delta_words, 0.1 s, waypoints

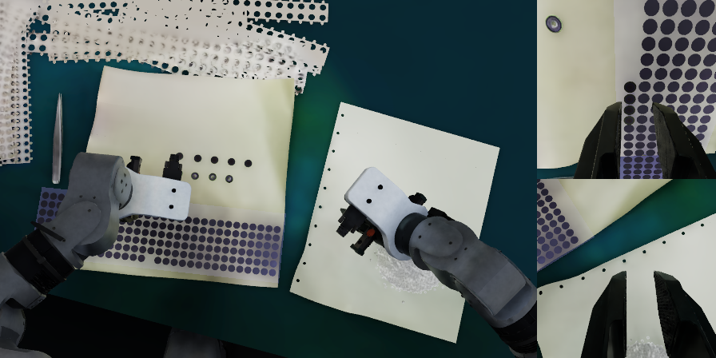R 106 778 103, -50 77 40, 64 2 77, 18. L -179 828 109, 1 100 -3, -10 -2 -99, 20. Camera 864, 0 98 17, 100 0 0

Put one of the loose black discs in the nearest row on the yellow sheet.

R right 2 tipaway 0 open 1 L left 1 down 3 away 5 tipaway 1 ccw 1 close 1
